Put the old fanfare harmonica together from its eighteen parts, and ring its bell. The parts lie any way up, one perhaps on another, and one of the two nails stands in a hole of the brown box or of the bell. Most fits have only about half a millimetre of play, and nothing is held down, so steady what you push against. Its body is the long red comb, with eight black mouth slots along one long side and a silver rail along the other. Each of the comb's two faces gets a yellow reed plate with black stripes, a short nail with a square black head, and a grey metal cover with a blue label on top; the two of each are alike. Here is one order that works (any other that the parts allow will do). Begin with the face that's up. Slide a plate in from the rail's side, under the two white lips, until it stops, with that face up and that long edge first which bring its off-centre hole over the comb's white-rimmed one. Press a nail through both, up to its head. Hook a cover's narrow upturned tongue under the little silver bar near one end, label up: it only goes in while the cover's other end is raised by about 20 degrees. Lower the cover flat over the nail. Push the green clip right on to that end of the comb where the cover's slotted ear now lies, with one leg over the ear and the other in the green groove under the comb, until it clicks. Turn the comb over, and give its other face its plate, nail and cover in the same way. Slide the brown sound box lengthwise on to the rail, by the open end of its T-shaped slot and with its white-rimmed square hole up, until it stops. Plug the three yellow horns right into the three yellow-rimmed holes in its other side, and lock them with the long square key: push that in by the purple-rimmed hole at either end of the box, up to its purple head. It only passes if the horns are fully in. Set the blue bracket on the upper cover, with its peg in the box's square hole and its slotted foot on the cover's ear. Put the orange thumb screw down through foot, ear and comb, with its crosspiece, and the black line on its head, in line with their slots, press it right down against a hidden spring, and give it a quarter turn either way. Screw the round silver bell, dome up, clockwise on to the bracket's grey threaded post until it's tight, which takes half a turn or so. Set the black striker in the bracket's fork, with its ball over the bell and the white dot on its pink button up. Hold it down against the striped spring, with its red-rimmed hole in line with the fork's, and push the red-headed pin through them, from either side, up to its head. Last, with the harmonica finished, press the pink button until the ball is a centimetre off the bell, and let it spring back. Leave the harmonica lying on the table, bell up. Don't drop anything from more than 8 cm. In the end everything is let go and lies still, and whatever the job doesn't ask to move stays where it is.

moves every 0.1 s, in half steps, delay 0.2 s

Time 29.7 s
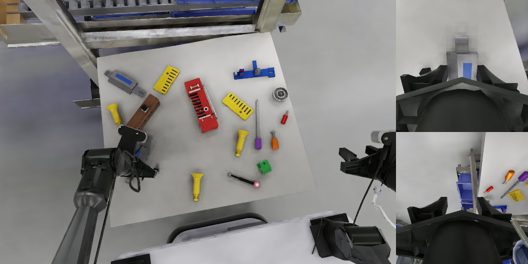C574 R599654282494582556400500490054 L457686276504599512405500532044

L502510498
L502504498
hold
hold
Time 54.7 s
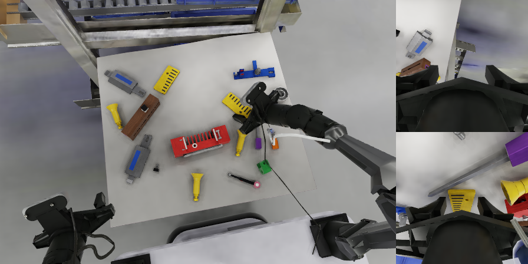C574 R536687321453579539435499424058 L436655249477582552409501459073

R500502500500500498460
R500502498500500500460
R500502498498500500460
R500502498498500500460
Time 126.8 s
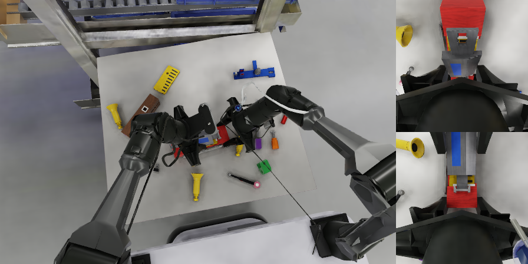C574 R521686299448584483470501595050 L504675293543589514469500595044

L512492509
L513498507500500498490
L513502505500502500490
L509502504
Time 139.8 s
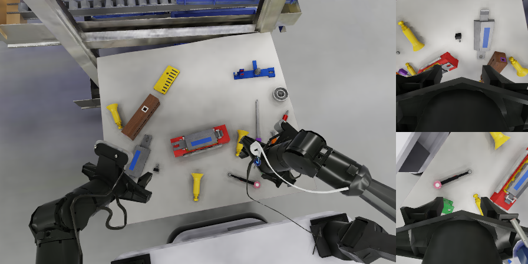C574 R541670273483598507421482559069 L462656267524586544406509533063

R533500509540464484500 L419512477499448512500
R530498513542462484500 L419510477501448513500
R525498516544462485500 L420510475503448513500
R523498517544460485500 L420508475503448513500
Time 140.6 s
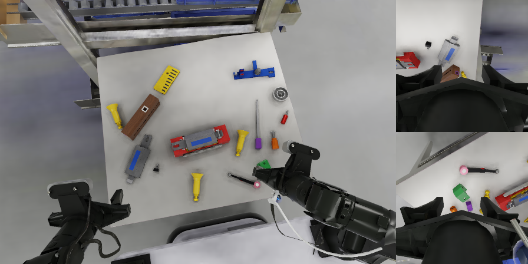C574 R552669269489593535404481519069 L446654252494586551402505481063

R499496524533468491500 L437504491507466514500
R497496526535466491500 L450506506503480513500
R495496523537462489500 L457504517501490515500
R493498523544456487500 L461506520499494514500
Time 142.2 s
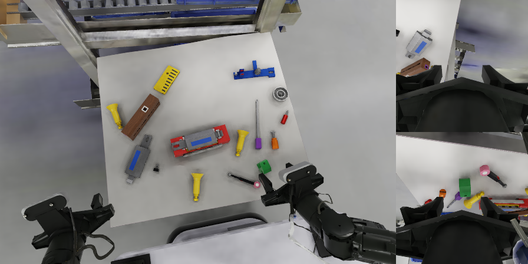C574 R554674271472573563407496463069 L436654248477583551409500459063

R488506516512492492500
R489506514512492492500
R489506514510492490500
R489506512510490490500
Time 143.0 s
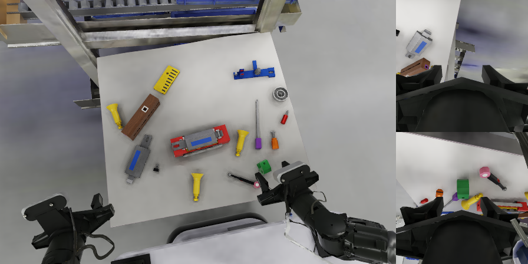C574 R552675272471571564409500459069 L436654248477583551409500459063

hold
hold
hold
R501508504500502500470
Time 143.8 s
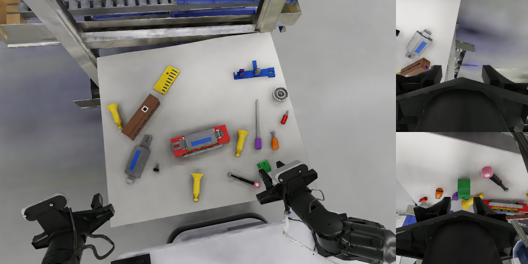C574 R552677274471570565409501458039 L436654248477583551409500459063

R497516505
R497516505
R497518505
R499512504
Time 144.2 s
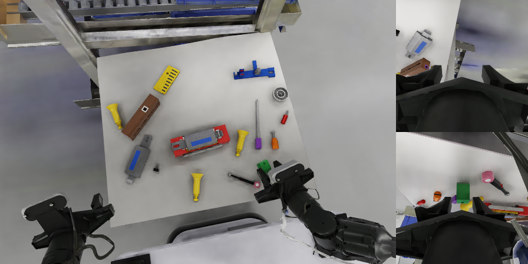C574 R551680274471570565409501458039 L436654248477583551409500459063

R502506502
R505502503
R505502503
R505500503
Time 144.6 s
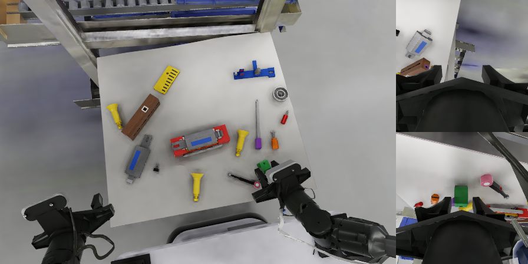C574 R550681275470570565410501457039 L436654248477583551409500459063

R506500501
R506500501
R505500503
R505500503
R506500501
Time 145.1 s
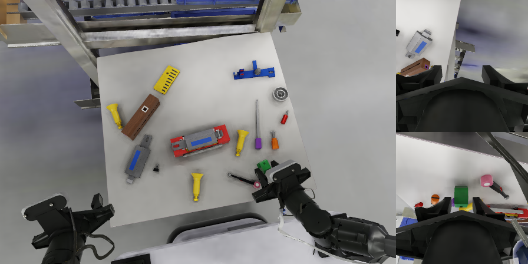C574 R550681275470570565409500458039 L436654248477583551409500459063

R506500501
R504500501
hold
hold
hold
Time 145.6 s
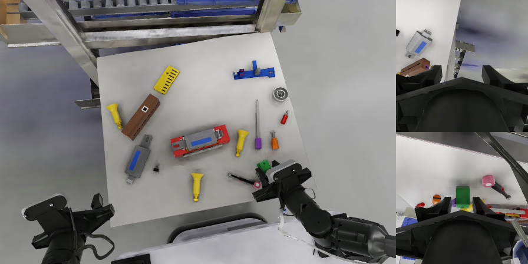C574 R551682275471570565409501459039 L436654248477583551409500459063

hold
R498498500500498500462
R498498500500498500462
R498498500500498500476
R498498500500500500477
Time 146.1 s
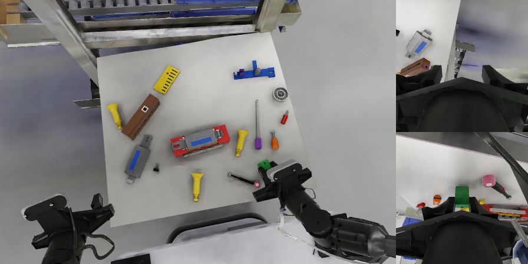C574 R551682275471570565409501459024 L436654248477583551409500459063

R498498500500500500477
R498498500500500500478
R502468502496504501490 L502498529506512509473
R503440505493508503490 L502496558513524517473
R506440511484518509490 L507496581517534524485
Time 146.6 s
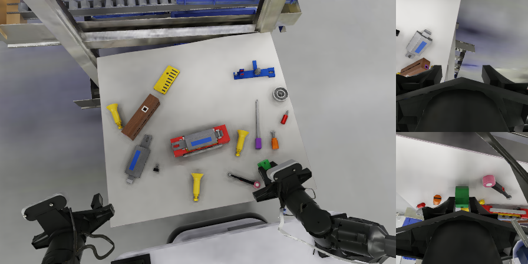C574 R551681275472571565409501459024 L436654249477582552408500460051

R509456516477528511490 L510498588519538527500
R503474515472532517490 L516496587519538527500
R493480513471530520490 L522494587521538527500
R481482510470528524490 L531490584523538527500
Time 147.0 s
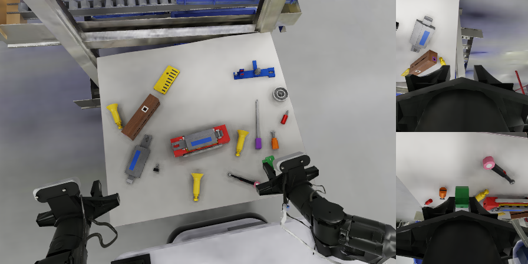C574 R553674277479577560404494474024 L438654262479574564403492477037

R473484511470528526490 L538488582525538526500
R465484511469526528490 L547486577526538524500
R456482513471524531490 L552484574528540524500
R448478515472522535490 L559482568530540523500
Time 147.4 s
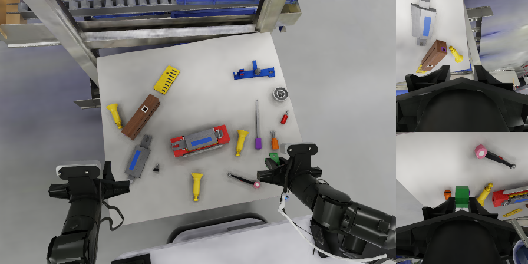C574 R553672278482585550402482496024 L444655274484566574402481496037

R441472516473522539490 L564478565530540523500
R432466520475520542490 L573476559530540521500
R428460523476520546490 L576474555533540519500
R422452528477520548490 L582472548535540518500
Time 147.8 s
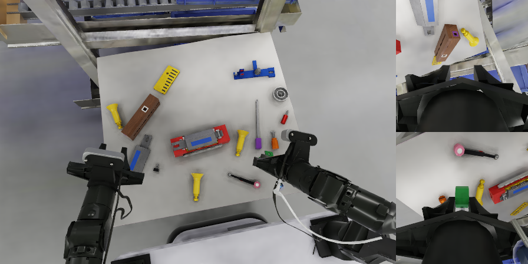C574 R548670279477590537406469515024 L453655284495556583406469515037

R418444532479520551490 L587470541535540516500
R414436537480520553490 L593468534536540514500
R412430540482518555490 L597466527536540512500
R433442535493514543490 L566466518529528506500
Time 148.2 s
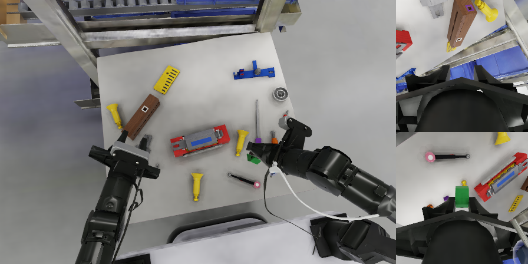C574 R539665282464589526415457531024 L466655291509545589414458530037

R433434537494514546490 L567464510530528504500
R428426542493516550490 L576464506532530503500
R434430539497514544490 L567466504528526502500
R430422538496512546490 L569462500529526500500
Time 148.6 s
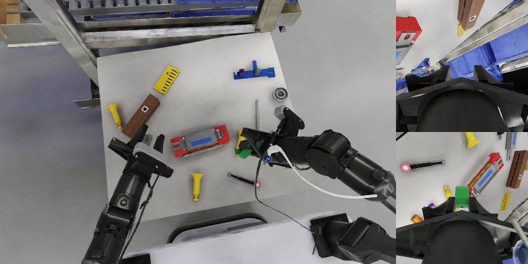C574 R531660285451585520425447541024 L477655293522536591423450539037

R426414539495512550490 L575460495531530500500
R433418537498512547490 L567462494529526498500
R453434531502512537490 L572460487531528498500
R470448526505512526490 L582458481533530497500
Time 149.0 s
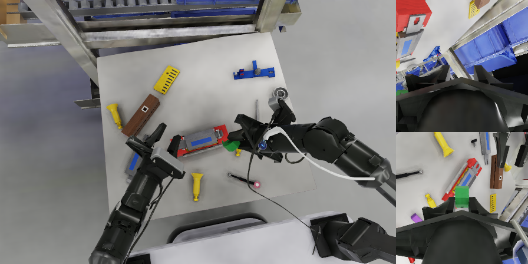C574 R522654288438577515435439547024 L488654293535529589431443545037

R478454526508512522490 L567458484529526496500
R480454526508512520490 L564458479530526494500
R482454525508512520490 L558458476528524492500
R480454524508512520490 L557458473526522491500
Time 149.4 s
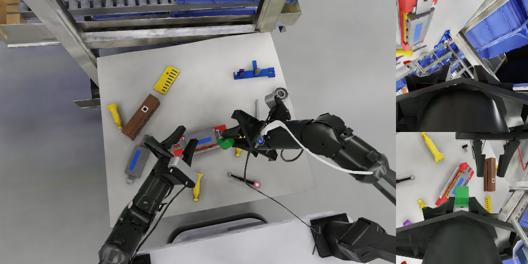C574 R521653288437576514437439547024 L498654291547521586439438549037

R483460523508510518490 L546458477524518491500
R488466518507508516490 L537458479522514490500
R495476513506506509490 L531460480521512490500
R499484506505502505490 L527460481519512490500
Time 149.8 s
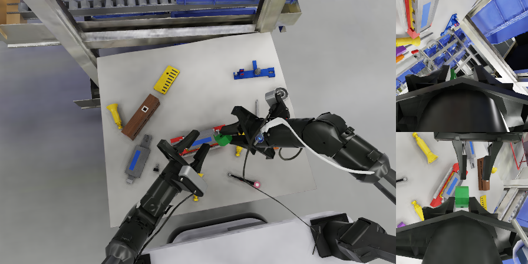C574 R519650290433572517443434549024 L506653288556514582444434550037

R500490502 L522460484517510489500
R500494500 L521460486517508489500
L519462486517508489500
L519462486517508489500
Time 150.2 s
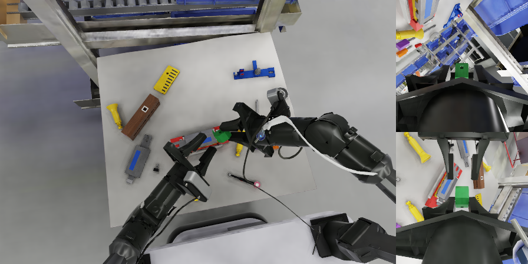C574 R519648291431570520445432549024 L510652286561511579446433551037

L513460486515506489500
L510460490512504490500
L506462491512502490500
L504462493510502490500
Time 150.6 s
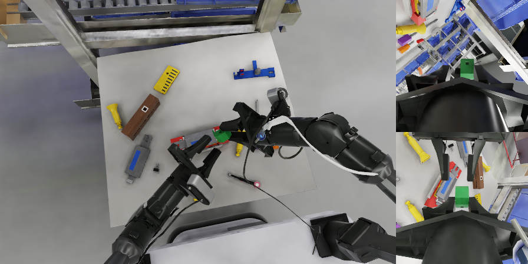C574 R519648291431570520445432548024 L512652285563509577448432551037

L501462494510502490500
L501462496510502490500
L499462496510500490500
L499466496508500490500
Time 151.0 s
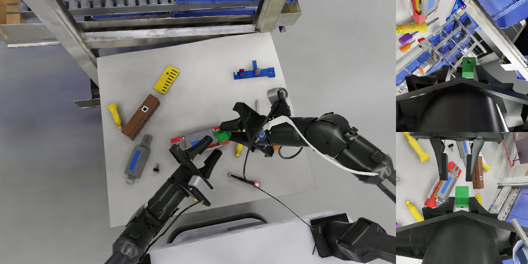C574 R519648291431570520445432548024 L512652284564509577448431551037

L498474498506500493500
L498484500503498495500
L498492502
L498496502
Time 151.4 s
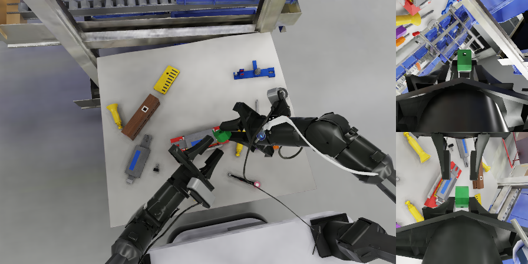C574 R519648291431570520445432548024 L513648284564504576446431549037

hold
hold
hold
hold
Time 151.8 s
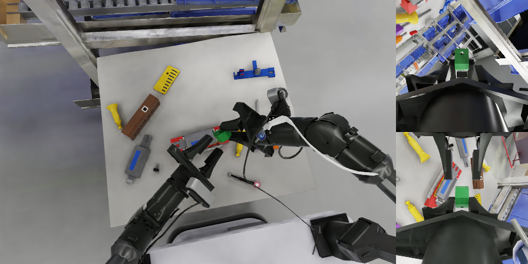C574 R519648291431570520445432548024 L512648284564503577445432548037

L507502508
L511504515497498503500
L512504519
L512504521
L512506521
L512506519
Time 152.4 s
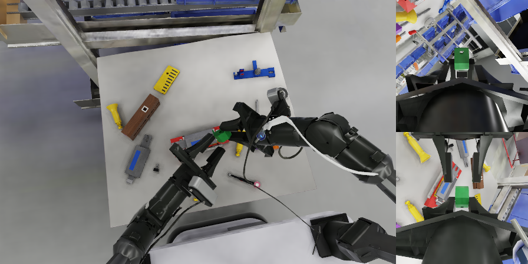C574 R519648291431570520445432548024 L514647285563503577445431548037

L513504517
L513500515498500500500
L510500512
L506502509
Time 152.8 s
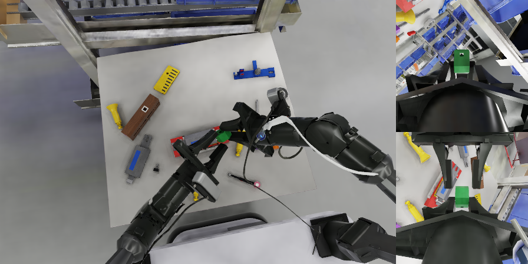C574 R519648291431570520445432548024 L515647287563503577445432548037

L505504507
L503502505
L503502505
L503502507
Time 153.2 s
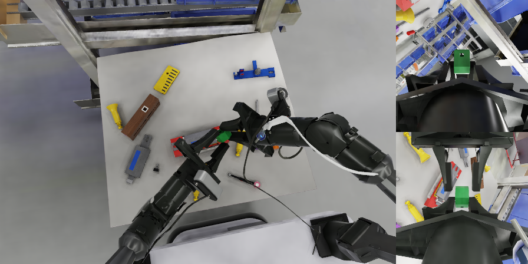C574 R519648291431570520445432548024 L516647288563503577445432548037

L503502505
hold
hold
L500500500500500500464
L500500500500500500464
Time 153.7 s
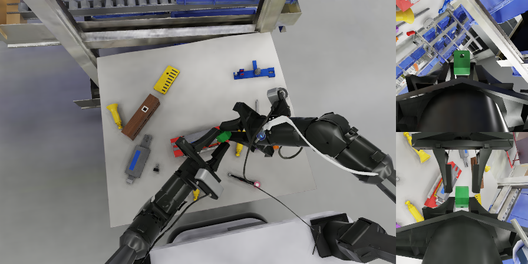C574 R519648291431570520445432548024 L516648288563504577445432548037

L500500500500500500477
L500500500500500500477
L500500500500500500477
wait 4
R500500500500500500514
R500500500500500500509
R500500500500500500507
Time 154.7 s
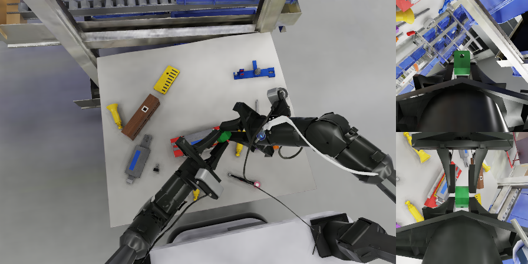C574 R519648291431570520445432548025 L516648288563504577445432548024

hold
hold
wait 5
R509492498500500500530 L484502517489492494490
R517484496500500500530 L467506532477484485490
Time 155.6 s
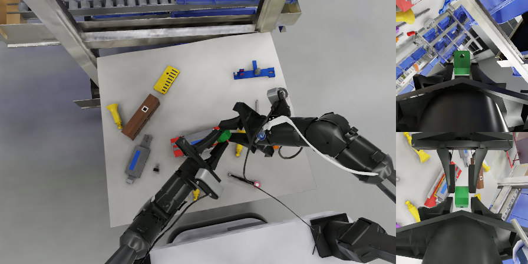C574 R519648291431570520445432548033 L516648288563504577445432548024

R530474492498502500518 L454510543468476479490
R539468488 L447512546466474478490
R533486499482508496500 L444510543466472476490
R522508511468514495500 L445510539466472476490
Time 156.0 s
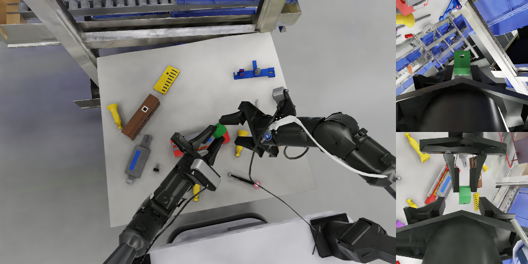C574 R522643290431569520446431548062 L512650293556511582435444552024

R510532522457520493500 L445512535467472474490
R502552529451524490500 L446510533467474474490
R496564528449524489500 L445510529469474473490
R496568528450524487500 L448510526471474473490
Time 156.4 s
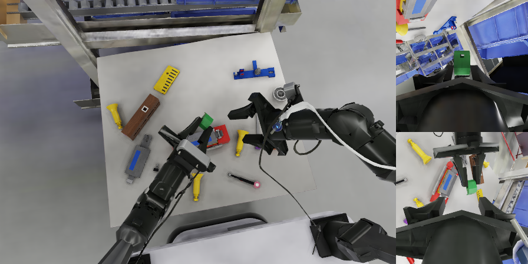C574 R525643293433573515450441563062 L504653299545521587421464550024

R497572524450524487500 L448510522471472473490
R497572522448524487500 L449510520471472473490
R499576516448524487500 L449512518471472473490
R499578512448524485500 L452512514473474474490
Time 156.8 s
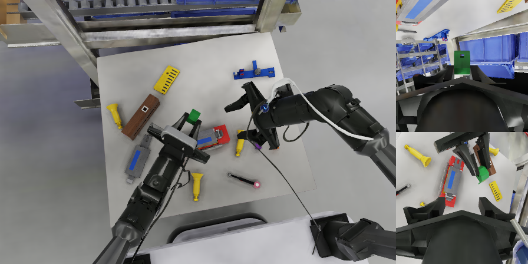C574 R523652299439579506457460581062 L497656303535531588410486541024

R501584504448522485500 L453512510473474474490
R503588497446520484500 L453514508473474474490
R501590484454514486500 L456516507473474474490
R498586471462508488500 L456516505473472474490
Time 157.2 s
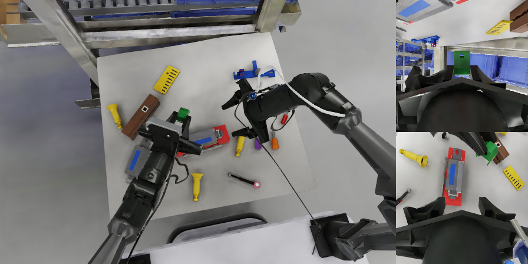C574 R523664303445583495466484593062 L490659305527541587404506527024

R498556469473502492500 L458518503473472474490
R500534471480500496500 L459520501473472474490
R502516474486500497500 L460522498471474473490
R502512474486500499500 L462524496471474473490
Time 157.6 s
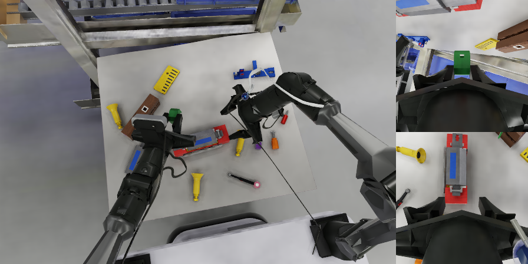C574 R523673303448585487469495595062 L485662305521550584404525509024

R502512474486500499500 L464526494471474473490
R502510474488500497500 L465526492471474473490
R501508478490498498500 L468526489471474473490
R501506484492498498500 L468526487471472473490
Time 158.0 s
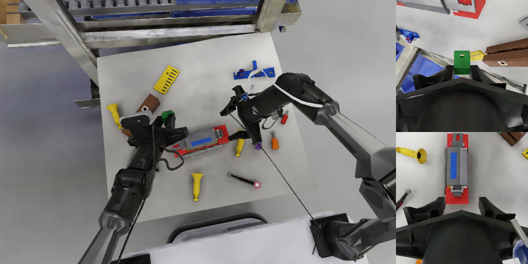C574 R523674302448584486470497595062 L480665305517559579410541489024

R502502490 L471526484471472473490
R502502492 L473526482471472475490
R501502494 L474528480470474477490
L474528478468474477490
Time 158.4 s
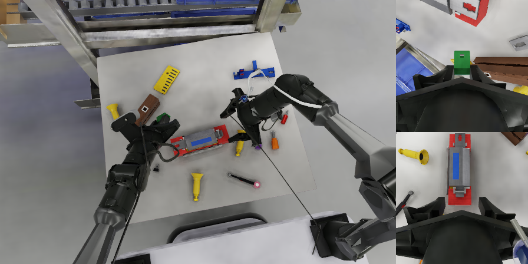C574 R523674300448584484470499595062 L476668304515567573422554467024

L476528477468474477490
L479526475469474475490
L482526472467474474490
L484526470467474474490
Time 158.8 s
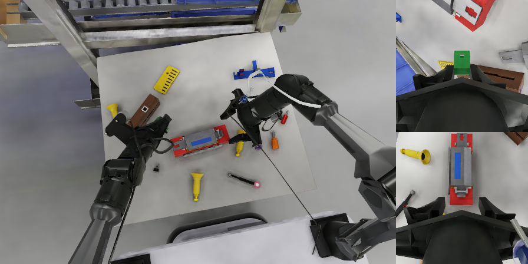C574 R523675300449584483470500595062 L474671302515574565437558448024

L486526468465474474490
L487526466465472472490
L489526463463472472490
L492526461463474472490
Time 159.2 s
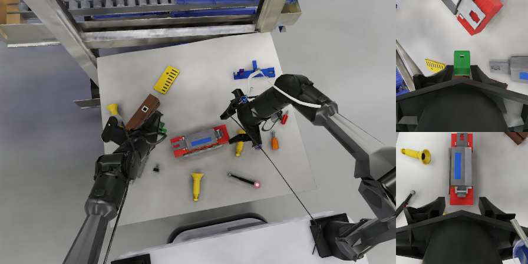C574 R523675300449584483470500595062 L472673299518581556460558429024

L496524460463474474490
L499522457461474473490
L501522455459474471490
L502522453459474471490
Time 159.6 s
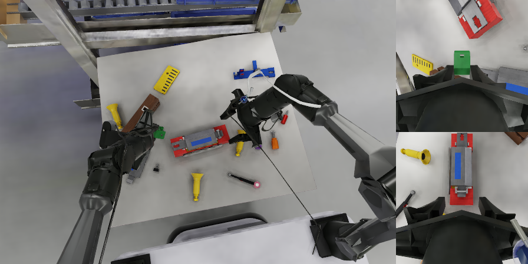C574 R523675300449584483470500595062 L472674297521585548478552418024

L504520452457474470490
L507518450457476470490
L509516449455476470490
L512514445455476470490
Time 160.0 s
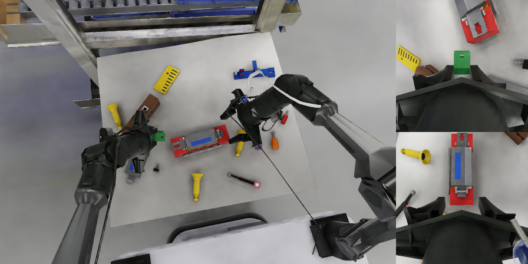C574 R523675300449584483470500595062 L471675295527588539499540409024

L512512445455478472490
L514512446455480472490
L513510450460486475490
L515510448460488475490
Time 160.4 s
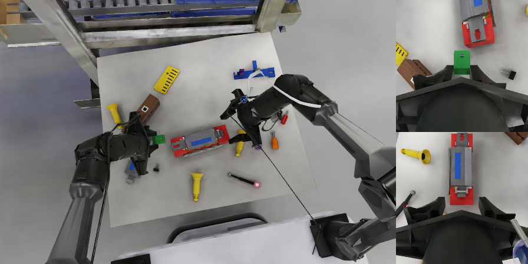C574 R523675300449584483470500595062 L472676292533589530518525405024

L518508445458486475490
L518506445460490477490
L517506448467496481490
L516504454476502487490
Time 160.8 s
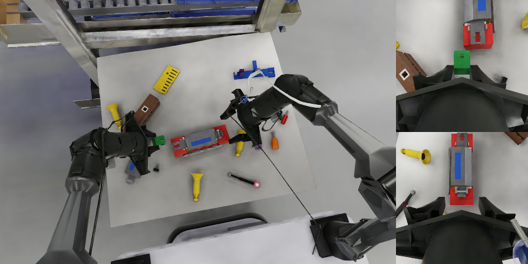C574 R523675300449584483470500595062 L472676290538589523530512405024

L514504456480504490490
L513504458482506490490
L513504458482506490490
L513504460483506492490
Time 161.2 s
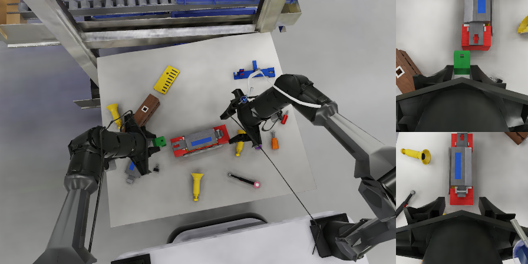C574 R523675300449584483470500595062 L472676290540589522533508406024

L511504466485506495490
L510504473489506496490
L506504481493504496490
L503504488
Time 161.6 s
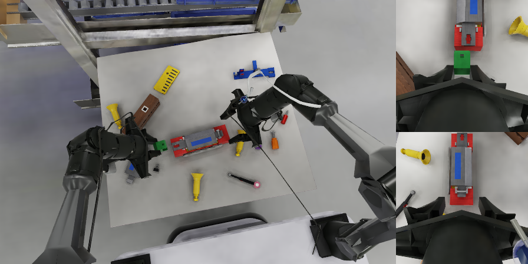C574 R523675300449584483470500595062 L474676286543589516531502405024

L501502494
hold
hold
hold
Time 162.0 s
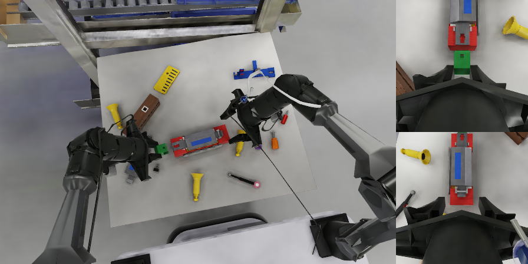C574 R523675300449584483470500595062 L474677285544589514530500405024

R500514498
R500528498498502498500
R498536498
R498540498
R496536499
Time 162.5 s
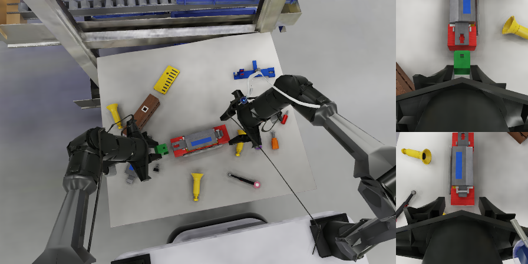C574 R523677299449584482470503595062 L474677285544589514530500405024

R496532501
R498524502
R500522502
R500522502
